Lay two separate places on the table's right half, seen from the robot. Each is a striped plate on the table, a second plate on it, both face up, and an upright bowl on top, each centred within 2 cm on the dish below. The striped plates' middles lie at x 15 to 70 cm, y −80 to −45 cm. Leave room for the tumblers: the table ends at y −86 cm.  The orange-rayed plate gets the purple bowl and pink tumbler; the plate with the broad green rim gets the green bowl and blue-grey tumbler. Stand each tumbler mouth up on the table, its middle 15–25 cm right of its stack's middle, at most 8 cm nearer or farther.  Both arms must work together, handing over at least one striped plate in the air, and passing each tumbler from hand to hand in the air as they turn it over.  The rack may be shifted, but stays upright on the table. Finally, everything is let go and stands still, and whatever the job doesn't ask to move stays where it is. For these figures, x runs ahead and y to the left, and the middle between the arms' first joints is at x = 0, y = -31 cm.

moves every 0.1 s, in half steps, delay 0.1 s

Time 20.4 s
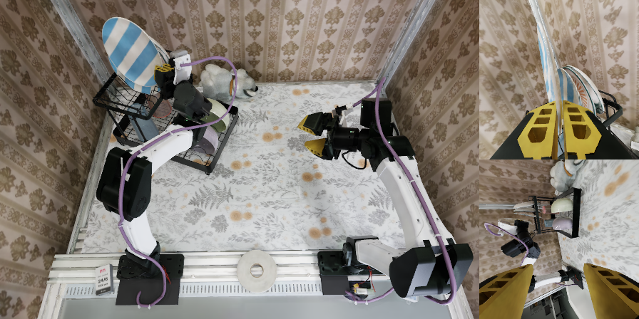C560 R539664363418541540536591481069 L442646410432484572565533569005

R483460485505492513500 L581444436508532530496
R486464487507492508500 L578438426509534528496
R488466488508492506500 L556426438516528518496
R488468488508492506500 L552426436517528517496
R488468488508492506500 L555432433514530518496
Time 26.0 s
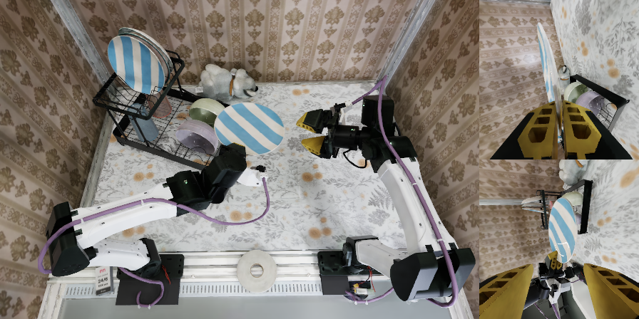C560 R537659361414535538532594485069 L497670357531541586479591465005

L504470502505500485496
L505484503502500490496
L505490503502500492496
L505490503502498492496
L505490503502498492496
L503490504502498492496
L503490504502498492496
L505490504503498493496
L503490504503498493496
L503490504503498493496
L503490504502498492496
L503492504502498492496
R485510504496500503500 L503492504503498493496
R470520508494500504500 L503492504503498493496
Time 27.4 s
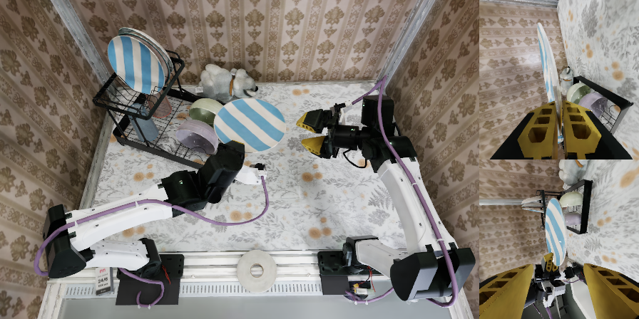C560 R537659361414535538532594485069 L497666356533538586482592466005

R449536514489500506500 L503490504503498493496
R442554521482504505500 L503492504501498494496
R444558529483508503491 L503492504501498494496
R451548534488512501491 L503492504503498495496
R460536534494512499490 L503494504503498495496
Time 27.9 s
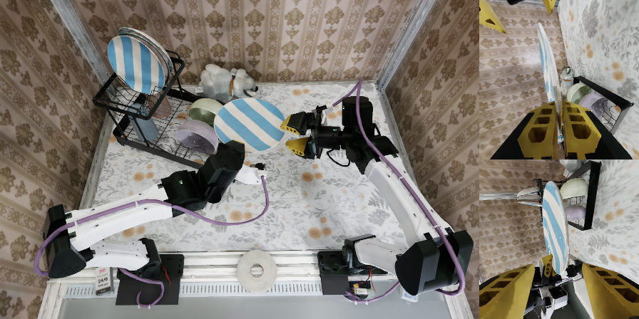C560 R525664363411534531529594482062 L497666356533538586483593466005

R465530532496514500494 L503494504503498495496
R482528525496512498500 L503494504503498495496
R494524517495512497500 L503494504503498495496
R503524512495512497460 L503494504503498495496
R505524509495510497460 L503494504
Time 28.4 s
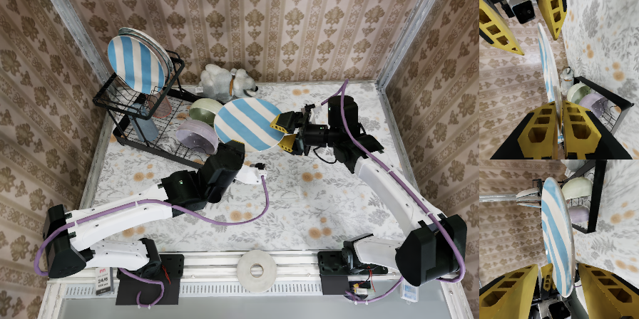C560 R520665366411533532528594482045 L497666356533537587483593467005

R504526506495508497465 L501496503
R502522505495508497485
R503522504495506497494 L501506498
R504526502494506495495 L501508498499504506496
R504528502494506495495 L501508498499504506496
